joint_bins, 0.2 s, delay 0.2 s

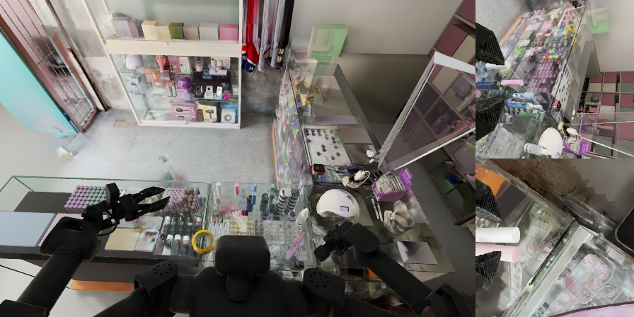R joints -66 -116 77 -144 16 -2 70, 254 -428 58, 13 -17 -98, 81 58 1, 38. L joints -53 144 -56 -135 102 -5 -49, 337 302 346, 61 -71 -34, -76 -65 0, 39. Camera -108 -3 1114, 64 3 -77, 4 -100 0

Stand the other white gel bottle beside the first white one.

131 129 134 119 136 141 127 108 128 128 128 128 128 128 128 107
